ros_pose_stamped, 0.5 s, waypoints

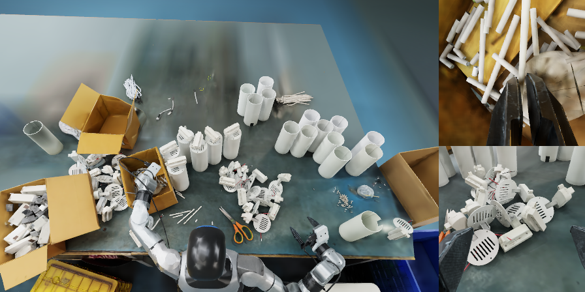R 167 -357 181, 84 46 -29, 46 -88 -6, 82. L 387 324 50, 38 16 -91, -42 -85 -33, 4. Camera -82 -12 1123, 54 -1 -84, 2 -100 3
right_pose: {position: {x: 0.1670, y: -0.3567, z: 0.1812}, orientation: {x: -0.783, y: -0.174, z: -0.574, w: 0.166}}
right_gripper: {position: 0.0822}
left_pose: {position: {x: 0.3871, y: 0.3238, z: 0.0498}, orientation: {x: -0.946, y: 0.244, z: -0.170, w: 0.128}}
left_gripper: {position: 0.0043}

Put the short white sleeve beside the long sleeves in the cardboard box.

left_pose: {position: {x: 0.3864, y: 0.3272, z: 0.0532}, orientation: {x: -0.947, y: 0.237, z: -0.172, w: 0.132}}
left_gripper: {position: 0.0000}
